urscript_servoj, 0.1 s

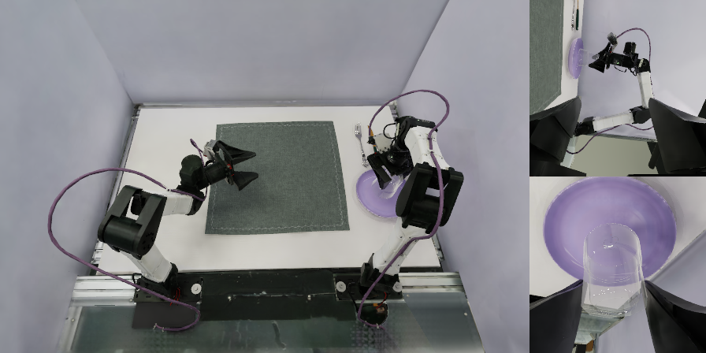R joints -16 109 89 -67 0 -43, 330 -418 98, 5 0 -100, 43 -90 2, 68. L joints -19 96 35 57 40 -99, 332 48 192, 51 -86 -5, 19 6 98, 92. Camera -161 15 957, 51 -1 -86, -1 -100 0
servoj([-0.2726, 1.9104, 1.5617, -1.1705, -0.0061, -0.7434]) # right
rq_move(65) # right
servoj([-0.3383, 1.6731, 0.6031, 0.9993, 0.6937, -1.7243]) # left
rq_move(0) # left

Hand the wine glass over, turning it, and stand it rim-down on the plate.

servoj([-0.2752, 1.9318, 1.5248, -1.1762, 0.0070, -0.7643]) # right
rq_move(94) # right
